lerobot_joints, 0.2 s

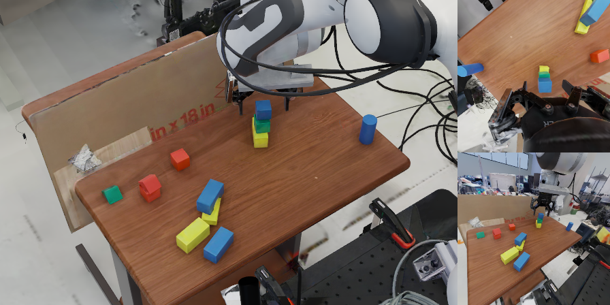R joints -5 42 0 -101 -1 143 21, 648 -63 77, -2 -1 -100, 43 90 -2, 89. Camera -157 516 1095, 56 -34 -76, -53 -85 0
{"j1.pos": -5.1, "j2.pos": 41.7, "j3.pos": -0.3, "j4.pos": -100.8, "j5.pos": -0.5, "j6.pos": 143.3, "j7.pos": 21.2, "grip.pos": 100}

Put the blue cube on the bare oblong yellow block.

{"j1.pos": -6.0, "j2.pos": 42.1, "j3.pos": 0.3, "j4.pos": -101.0, "j5.pos": -0.4, "j6.pos": 145.0, "j7.pos": 19.2, "grip.pos": 100}
